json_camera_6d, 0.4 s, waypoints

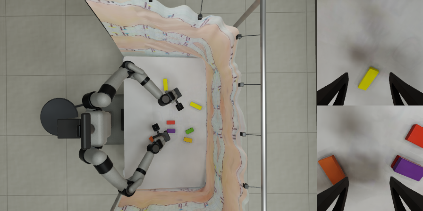R 19 215 1927, -1 -11 99, 90 -43 -4, 60. L 94 -66 1884, 0 1 100, -86 50 0, 59. Camera 1991, -1 -1 -100
{"right": {"position": [0.019, 0.215, 1.927], "rotation": [-0.428, -0.897, -0.107, 0.904, -0.426, -0.042], "gripper": 0.060}, "left": {"position": [0.094, -0.066, 1.884], "rotation": [0.505, 0.863, -0.009, -0.863, 0.505, 0.000], "gripper": 0.059}}

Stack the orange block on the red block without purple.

{"right": {"position": [-0.040, 0.246, 1.933], "rotation": [-0.697, -0.717, 0.008, 0.717, -0.697, -0.010], "gripper": 0.058}, "left": {"position": [0.094, -0.066, 1.884], "rotation": [0.505, 0.863, -0.009, -0.863, 0.505, 0.001], "gripper": 0.059}}
